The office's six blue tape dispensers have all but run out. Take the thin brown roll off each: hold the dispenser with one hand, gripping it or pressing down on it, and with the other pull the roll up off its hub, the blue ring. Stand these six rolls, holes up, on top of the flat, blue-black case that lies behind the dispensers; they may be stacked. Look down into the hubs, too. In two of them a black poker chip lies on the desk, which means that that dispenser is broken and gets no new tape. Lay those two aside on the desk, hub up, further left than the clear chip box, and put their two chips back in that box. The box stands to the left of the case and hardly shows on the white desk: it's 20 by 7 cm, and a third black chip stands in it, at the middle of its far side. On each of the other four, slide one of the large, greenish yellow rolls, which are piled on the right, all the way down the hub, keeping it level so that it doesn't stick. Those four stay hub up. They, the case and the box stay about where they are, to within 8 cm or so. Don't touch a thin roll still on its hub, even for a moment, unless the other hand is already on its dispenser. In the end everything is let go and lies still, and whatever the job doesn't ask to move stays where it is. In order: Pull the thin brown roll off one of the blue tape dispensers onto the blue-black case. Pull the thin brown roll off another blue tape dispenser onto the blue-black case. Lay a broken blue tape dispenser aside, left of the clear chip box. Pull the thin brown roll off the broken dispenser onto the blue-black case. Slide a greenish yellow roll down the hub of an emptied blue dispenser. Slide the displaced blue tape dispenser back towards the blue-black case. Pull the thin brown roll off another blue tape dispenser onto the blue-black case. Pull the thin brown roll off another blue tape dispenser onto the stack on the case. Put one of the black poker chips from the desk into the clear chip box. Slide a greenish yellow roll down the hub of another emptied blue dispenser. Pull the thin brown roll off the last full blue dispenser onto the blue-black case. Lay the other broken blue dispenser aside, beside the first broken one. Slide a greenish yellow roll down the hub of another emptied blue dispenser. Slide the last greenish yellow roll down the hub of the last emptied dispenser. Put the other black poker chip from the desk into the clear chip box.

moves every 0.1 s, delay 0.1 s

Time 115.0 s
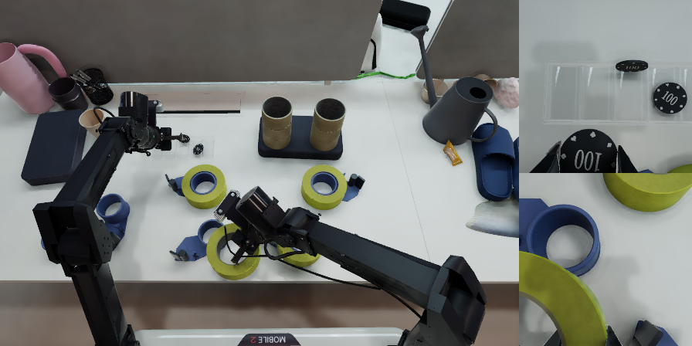C559 R482686317455584531555498583027 L423686385499586552600500502037

R496491504502500503490
R496491503502500503490
R495491503502500503490
R495491503502500503490
R497492503
R498495501
R499497500
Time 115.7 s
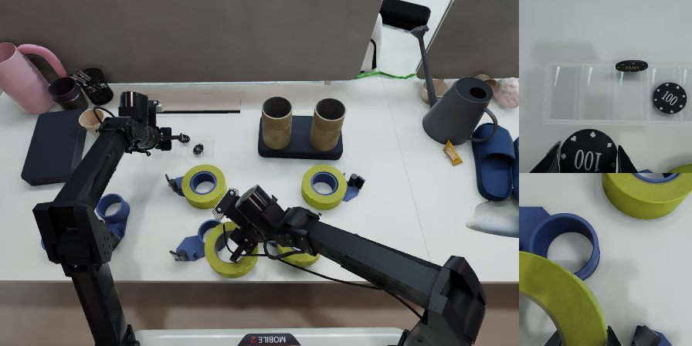C559 R481684318453582533555498583027 L423686385499586552600500502037

R499498500
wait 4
R493501506501500501490 L500510507
R487501513503500503490 L500520513
R477505523506500505490 L500534522
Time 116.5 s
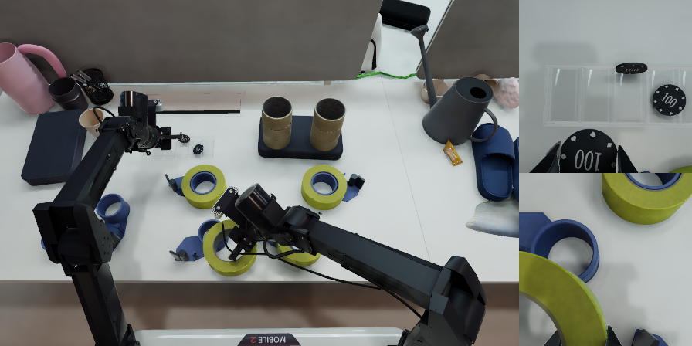C559 R478683320451580534555498583027 L423687387499585553600500502037

R472508529508500506490 L499544525
R475512527508500505490 L499542523500499500490
R481514522507500504490 L500536520
R490516513505500502490 L500527514
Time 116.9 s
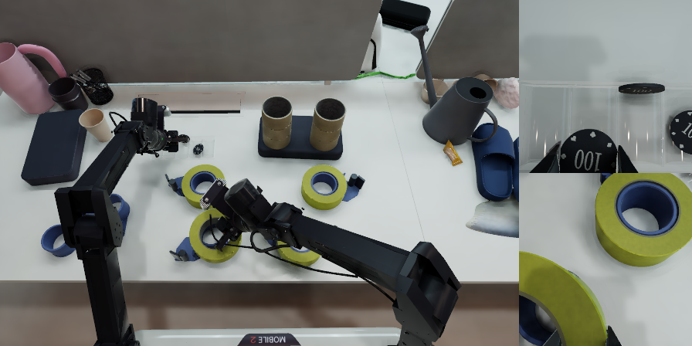C559 R469687329446574540556496583027 L423702394499586551600500502037

R496517506 L499522509
R498512505 L499513505500500501514
R498510507 L499509502499500501513
R497508510499500498490 L499506500499500501509
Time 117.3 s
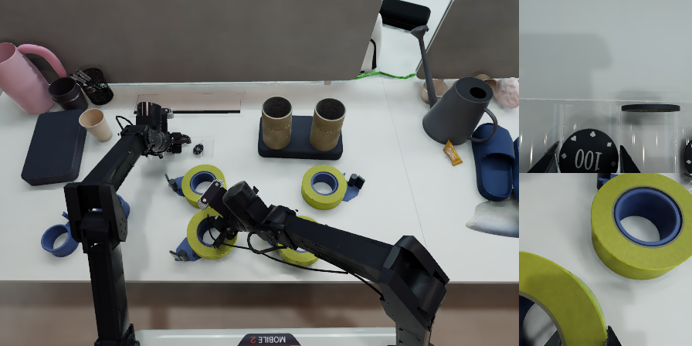C559 R468691330445572541555495583027 L423706397499585552600500502047

R496506511497500497490 L499505499
R498511508493500495490 L499496496
R500516504489499493490 L499486493
R501519501489499493490 L498469486
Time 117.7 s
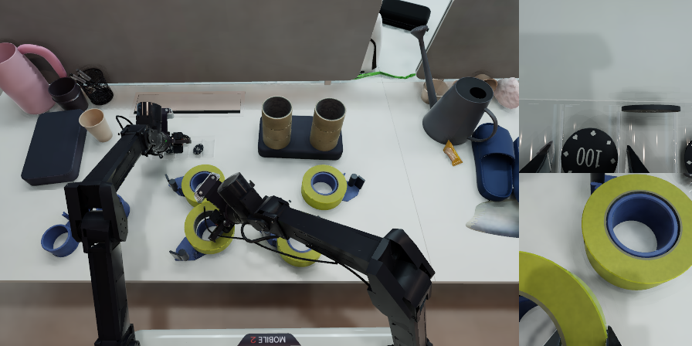C559 R465692335447576537555498583027 L423705396499586551600500502048

R502520499490500493490 L497457481501499500500
R503518498493500495490 L494454468504499500500
R503515497496500497490 L492457457505499501500
R502510497 L489460457506499501500
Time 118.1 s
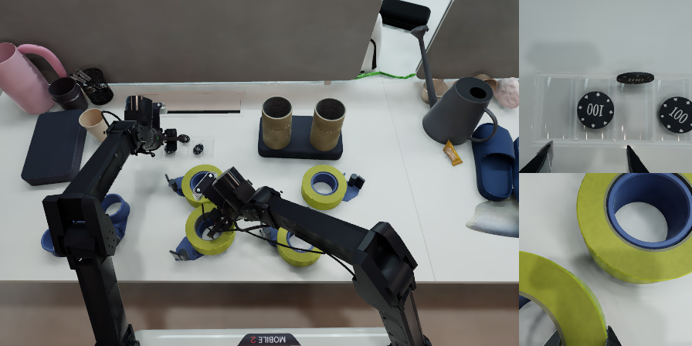C559 R465696335451581531555501583027 L422689384499584554600500503048

R502507498 L489462462507499501500
R502507498 L491473471505499500500
R502507498 L494481478504500500500
R502507498 L497492489
